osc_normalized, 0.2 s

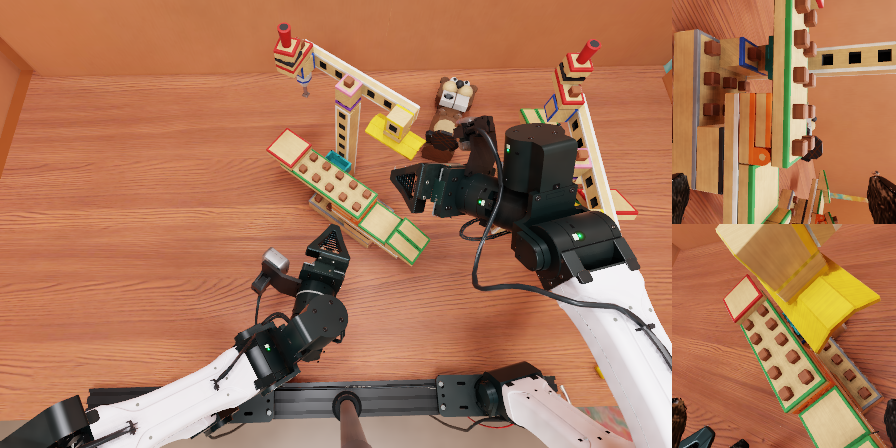R 323 -100 271, 58 57 -58, 28 -81 -52, 90. L 253 42 151, 92 -22 -31, 27 -20 94, 90. Camera 60 34 796, 34 -1 -94, -3 -100 0

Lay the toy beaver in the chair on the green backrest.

[0.107, -0.098, 0.035, -0.197, 0.007, 0.007, -0.88, 0.000, 0.000, 0.000, 0.000, 0.000, 0.000, -0.88]
